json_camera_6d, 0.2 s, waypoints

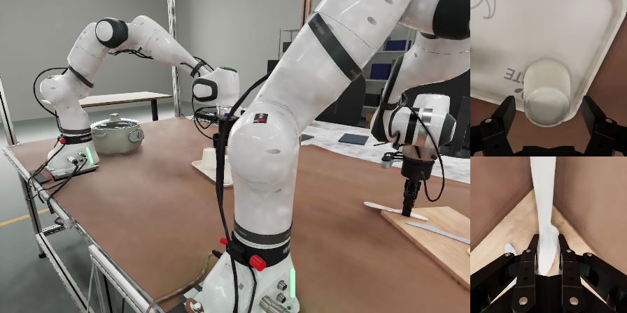R 533 167 867, -1 95 32, 59 -25 77, 26. L -27 15 1123, 0 95 32, 78 20 -59, 76. Camera 469, 0 -95 -33
{"right": {"position": [0.533, 0.167, 0.867], "rotation": [-0.810, -0.190, 0.555, 0.587, -0.252, 0.770], "gripper": 0.026}, "left": {"position": [-0.027, 0.015, 1.123], "rotation": [0.620, -0.256, 0.742, 0.785, 0.196, -0.588], "gripper": 0.076}}

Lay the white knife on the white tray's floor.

{"right": {"position": [0.532, 0.113, 0.849], "rotation": [-0.809, -0.194, 0.554, 0.587, -0.254, 0.769], "gripper": 0.000}, "left": {"position": [-0.042, -0.050, 1.113], "rotation": [0.620, -0.249, 0.744, 0.785, 0.201, -0.586], "gripper": 0.076}}
